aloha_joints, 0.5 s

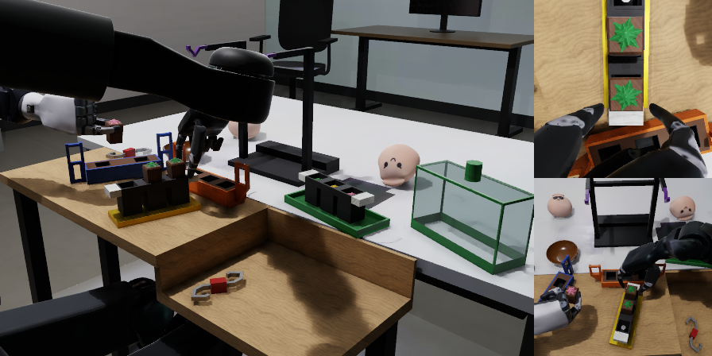R joints -71 -27 73 20 -3 -18 34, 438 -7 76, -24 5 -97, 26 96 -2, 45, tips -3 90 170, -5 152 186, -15 93 120, -33 96 122, -55 97 119. L joints -34 65 -61 -20 116 8 23, 387 149 142, 94 -26 -22, -28 -96 -5, 26, tips -1 110 159, 0 159 167, 8 104 106, 27 105 107, 46 109 110. Camera -155 -801 418, 67 66 -34, 70 -72 -1
[-0.598, 1.143, -1.065, -0.356, 2.026, 0.137, 0.406, 0.29, -0.001, 0.110, 0.159, 0.000, 0.159, 0.167, 0.008, 0.104, 0.106, 0.027, 0.105, 0.107, 0.046, 0.109, 0.110, -1.231, -0.472, 1.266, 0.344, -0.056, -0.310, 0.600, 0.51, -0.003, 0.090, 0.170, -0.005, 0.152, 0.186, -0.015, 0.093, 0.120, -0.033, 0.096, 0.122, -0.055, 0.097, 0.119]

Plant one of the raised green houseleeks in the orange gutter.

[-0.678, 1.135, -1.002, -0.050, 2.017, 0.093, 0.715, 0.17, -0.001, 0.109, 0.159, 0.000, 0.160, 0.167, 0.008, 0.104, 0.106, 0.027, 0.105, 0.107, 0.046, 0.109, 0.110, -1.231, -0.472, 1.266, 0.344, -0.056, -0.310, 0.600, 0.57, -0.003, 0.091, 0.170, -0.005, 0.151, 0.186, -0.015, 0.093, 0.120, -0.033, 0.096, 0.122, -0.055, 0.097, 0.119]
